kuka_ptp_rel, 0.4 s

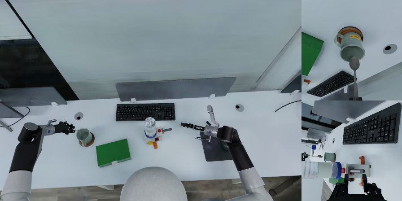R joints 20 60 -19 -91 122 55 -3, 482 -210 179, 43 80 -42, 11 -51 -85, 29. L joints 45 108 -36 -70 120 -24 60, 481 467 243, 41 -40 -82, 70 71 0, 11. Camera 55 -5 1252, 50 0 -87, -4 -100 -2

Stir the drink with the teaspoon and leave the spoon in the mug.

R: GRIP(30.0)
L: PTP_REL {A1 2.95, A2 -0.17, A3 -1.49, A4 0.42, A5 -0.71, A6 0.91, A7 -0.75}
L: GRIP(0.0)
